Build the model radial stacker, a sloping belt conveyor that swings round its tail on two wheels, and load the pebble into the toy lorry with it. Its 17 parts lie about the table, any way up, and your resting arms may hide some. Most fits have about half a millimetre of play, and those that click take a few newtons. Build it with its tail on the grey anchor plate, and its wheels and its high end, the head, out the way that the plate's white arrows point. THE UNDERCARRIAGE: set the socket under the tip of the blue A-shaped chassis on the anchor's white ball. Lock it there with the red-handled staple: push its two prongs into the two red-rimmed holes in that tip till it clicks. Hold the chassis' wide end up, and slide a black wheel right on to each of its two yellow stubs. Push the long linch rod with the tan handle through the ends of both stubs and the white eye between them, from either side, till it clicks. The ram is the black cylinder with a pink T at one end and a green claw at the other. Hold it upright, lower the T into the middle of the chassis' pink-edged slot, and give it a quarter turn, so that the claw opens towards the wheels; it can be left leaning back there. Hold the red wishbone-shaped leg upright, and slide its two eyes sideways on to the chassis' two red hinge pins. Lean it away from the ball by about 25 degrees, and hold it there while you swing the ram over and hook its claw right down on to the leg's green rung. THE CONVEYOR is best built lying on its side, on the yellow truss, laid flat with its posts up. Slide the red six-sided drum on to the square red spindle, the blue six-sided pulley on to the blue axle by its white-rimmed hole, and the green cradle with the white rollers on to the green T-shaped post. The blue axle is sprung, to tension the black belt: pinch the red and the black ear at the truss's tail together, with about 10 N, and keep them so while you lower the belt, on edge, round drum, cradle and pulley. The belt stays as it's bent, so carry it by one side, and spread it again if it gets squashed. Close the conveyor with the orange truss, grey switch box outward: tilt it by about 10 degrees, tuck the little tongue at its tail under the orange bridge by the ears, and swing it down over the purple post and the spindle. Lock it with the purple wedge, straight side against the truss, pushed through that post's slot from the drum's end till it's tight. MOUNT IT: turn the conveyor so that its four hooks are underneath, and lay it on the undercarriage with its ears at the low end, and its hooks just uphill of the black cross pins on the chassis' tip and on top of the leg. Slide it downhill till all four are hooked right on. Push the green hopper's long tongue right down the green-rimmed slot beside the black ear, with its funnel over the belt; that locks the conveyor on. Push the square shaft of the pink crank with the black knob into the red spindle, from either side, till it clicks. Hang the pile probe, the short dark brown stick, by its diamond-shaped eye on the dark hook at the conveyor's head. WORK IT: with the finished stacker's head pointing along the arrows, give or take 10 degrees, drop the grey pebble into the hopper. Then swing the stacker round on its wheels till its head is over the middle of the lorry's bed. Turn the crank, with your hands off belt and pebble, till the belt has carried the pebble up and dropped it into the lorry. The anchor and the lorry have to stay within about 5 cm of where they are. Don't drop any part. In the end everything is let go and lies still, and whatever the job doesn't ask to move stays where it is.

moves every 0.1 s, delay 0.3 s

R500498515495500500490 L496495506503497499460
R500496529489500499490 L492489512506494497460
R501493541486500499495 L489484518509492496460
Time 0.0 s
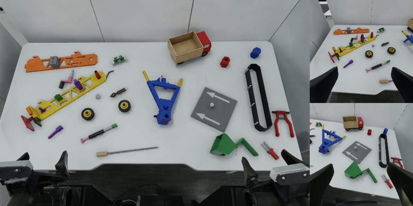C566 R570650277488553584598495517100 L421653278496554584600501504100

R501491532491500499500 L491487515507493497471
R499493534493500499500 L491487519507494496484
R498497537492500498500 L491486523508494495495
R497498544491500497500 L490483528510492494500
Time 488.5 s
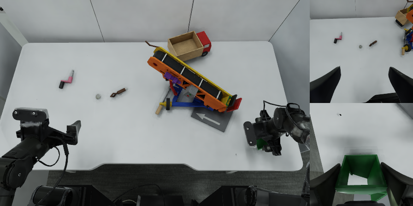C566 R595698301513599499490502599071 L430649300512570570599494488090

hold
R500504500
R500508500
R500509501
R500512500
R499514498
R499513496
R499512496
R500512496
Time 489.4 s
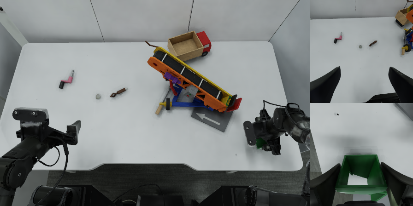C566 R595699302513599500490501600071 L430649300512570570599494488090

R500511496
R500510496
R500508495
R500507495
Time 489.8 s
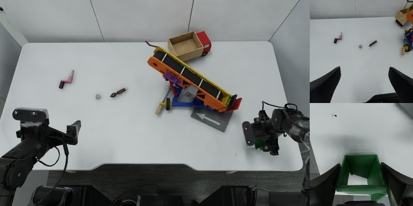C566 R595701302512599500491501600071 L430649300512570570599494488090

R500506495
R500506496
R500505497
R500503498
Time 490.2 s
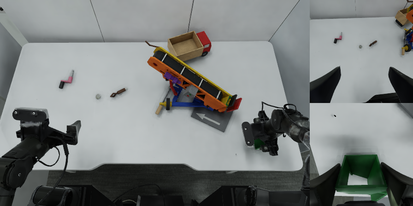C566 R595702302512599500491501600071 L430649300512570570599494488090

R500502498
R500502498
R499502498
R499501498
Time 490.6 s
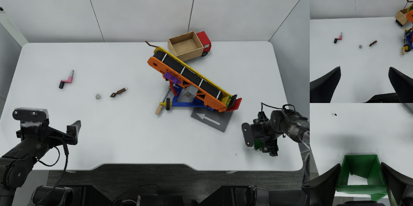C566 R595703302513599500491502600071 L430649300512570570599494488090

R499501498
R499501498
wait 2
R500501499499500500514
R500500500499500500512
R500500500500500500510
R500498502
R501498502
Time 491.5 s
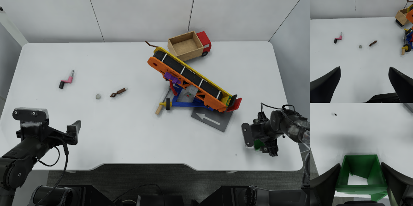C566 R595704301513599499491502600076 L430649300512570570599494488090

R501497503
R501497503
R501498503
R501498502
R500498502
R500498502
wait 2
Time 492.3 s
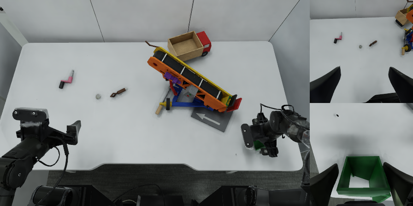C566 R595704301512599498491503600081 L430649300512570570599494488090

hold
R499492500
R498483500
R498477500
R496475499
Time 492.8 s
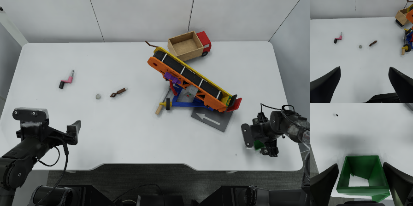C566 R595703301513599499491502600081 L430649300512570570599494488090

R496475498500501499500
R497475497502502497500
R496477494504503494513
R494478493506504491513
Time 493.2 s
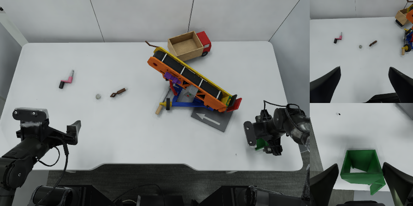C566 R595697301514599500491501600081 L430649300512570570599494488090

R490485491505501489507
R486492488502499488500
R484499490500497485500
R484503492499496483500
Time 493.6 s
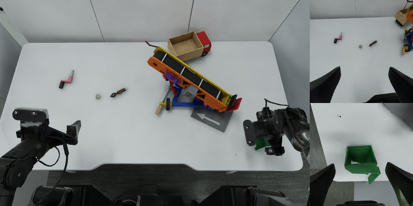C566 R593689301521598507492495600094 L430649300512570570599494488090

R491504494499497487500
R496508497498499485500
R499511500497500483500
R500510500497501485500
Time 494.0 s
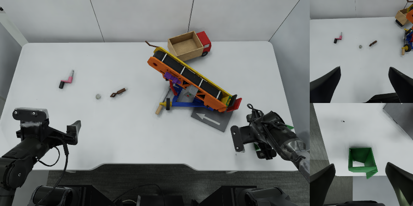C566 R587687299535593511487493599094 L430649300512570570599494488090

R505508500498502488500
R508507499497503490500
R509508500497504491500
R509508500497504491500
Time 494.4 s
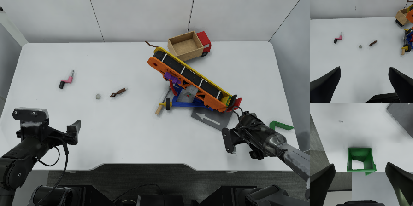C566 R585689300547587510486496599094 L430649300512570570599494488090

R508507502497504491500
R507505502498504492500
R505503502498503494500
R504501501499501496500
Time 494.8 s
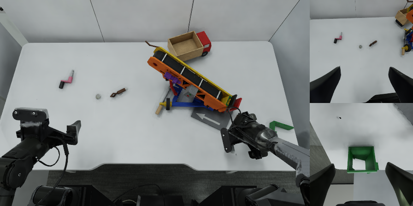C566 R587692300555583507489499599094 L430649300512570570599494488090

R503500501499500497500
R502500500
hold
R502500499
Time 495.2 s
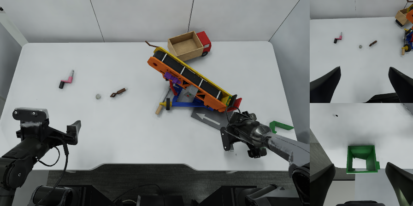C566 R588693300558581505492500600094 L430649300512570570599494488090

hold
hold
hold
hold
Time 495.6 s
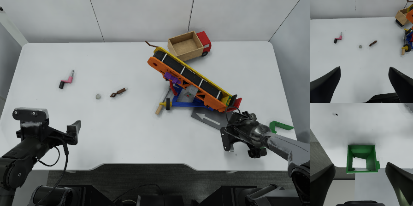C566 R589693300559580504492501600094 L430649300512570570599494488090

hold
R505508502
R510514503
R509514503
R509515501
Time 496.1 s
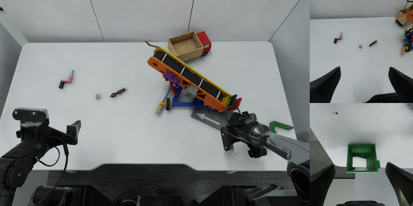C566 R589693300560580504491502600094 L430649300512570570599494488090

R509515499
R509514498
R507512498
R506510498
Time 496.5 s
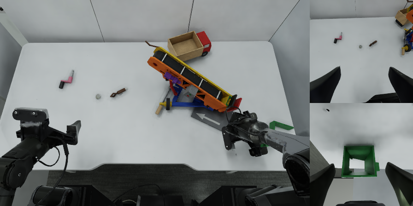C566 R592697302561579505491501600094 L430649300512570570599494488090

R506510497
R506510497
R505509496
R504508496
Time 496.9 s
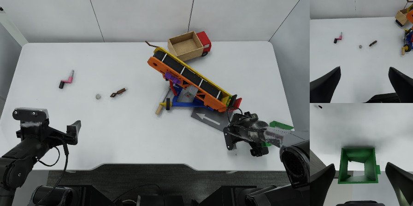C566 R594700303561579505491501600094 L430649300512570570599494488090

R504507496
R503506496500500501485
R502505496500500501485
R501504495499500501492
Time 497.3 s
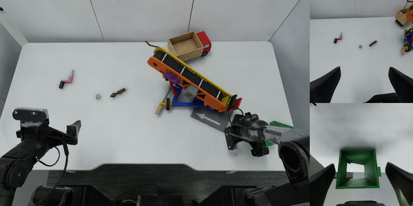C566 R595702303561579505491501600094 L430649300512570570599494488090

R501503495
R501503495
R500503495
R500502496499500501460
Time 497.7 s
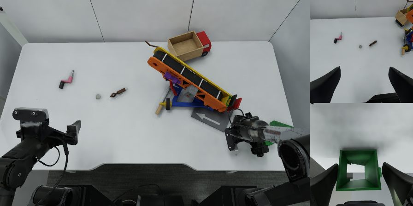C566 R596702303561579506491500600080 L430649300512570570599494488090

R500502497500500501460
R500501498500500500460
R500501499500501500460
R500501499500500501460
hold
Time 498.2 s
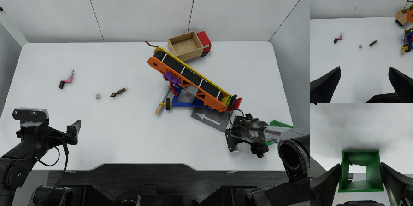C566 R596703302560579505490501600071 L430649300512570570599494488090

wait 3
R499486500
R499472500
R499465497505503501490
R499463494510507500490
R498467495516510501490
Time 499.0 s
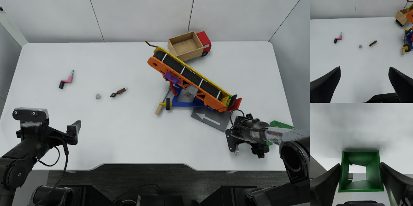C566 R596702302560580506490501599071 L430649300512570570599494488090

R497471495519512502490
R495474498520513504490
R494475501521514505490
R492475505521514506490
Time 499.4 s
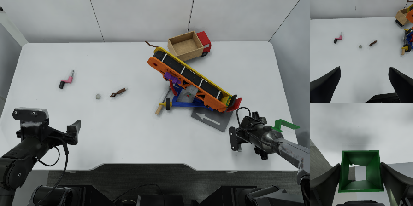C566 R595692300557581511496489599071 L430649300512570570599494488090

R492476508521515507490
R491475511520515507490
R489474514520515508490
R487471517521515509490
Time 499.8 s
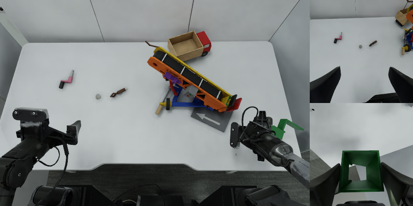C566 R593686301554581522511467594071 L430649300512570570599494488090

R486470518521515510490
R486469519520516511490
R485468520520516512490
R484467521519516512490
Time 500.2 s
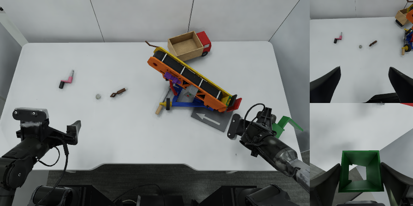C566 R589680304551580531528451582071 L430649300512570570599494488090

R483467520519516513490
R483466520519516513490
R483467520518516514490
R483466520518516514490
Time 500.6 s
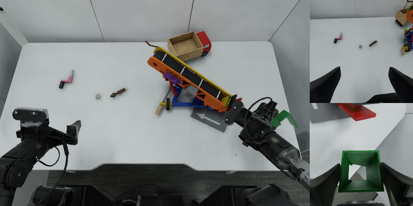C566 R585673311547579539547440565071 L430649300512570570599494488090

R482466520517516515490
R481467520516516515490
R481468519515516515490
R481470519514516515490
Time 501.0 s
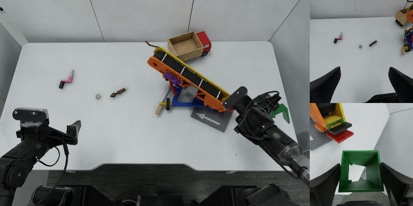C566 R579664317542578547565438544071 L430649300512570570599494488090

R481471518514516516490
R481471517514516516490
R481471517513516516490
R481472516512516517490
